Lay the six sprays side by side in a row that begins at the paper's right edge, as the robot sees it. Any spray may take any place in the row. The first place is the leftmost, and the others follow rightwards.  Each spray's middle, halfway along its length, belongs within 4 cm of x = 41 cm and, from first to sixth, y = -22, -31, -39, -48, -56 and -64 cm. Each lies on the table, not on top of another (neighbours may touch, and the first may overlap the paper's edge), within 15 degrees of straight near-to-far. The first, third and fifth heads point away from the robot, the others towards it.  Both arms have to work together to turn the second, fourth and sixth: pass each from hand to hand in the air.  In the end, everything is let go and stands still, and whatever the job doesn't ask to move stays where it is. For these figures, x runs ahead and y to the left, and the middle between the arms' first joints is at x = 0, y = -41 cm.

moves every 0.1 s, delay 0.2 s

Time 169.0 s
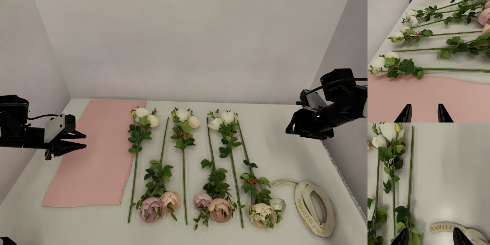C542 R588629384474584548596528502049 L430630374582545535521534408030

hold
hold
hold
hold
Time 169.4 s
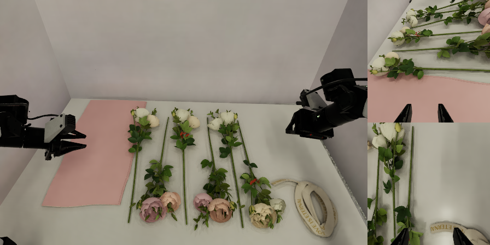C542 R588629384474584548596528502049 L430630374582545535521534408030

done
